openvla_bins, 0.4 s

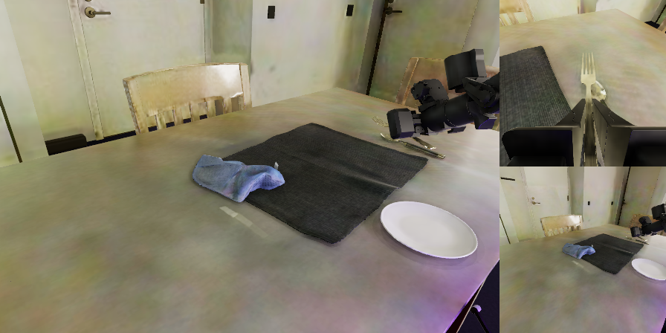R 370 -89 779, -27 12 95, 95 -11 29, 6. Camera 331, 3 -88 -47

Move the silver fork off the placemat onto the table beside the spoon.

147 129 128 128 128 128 0
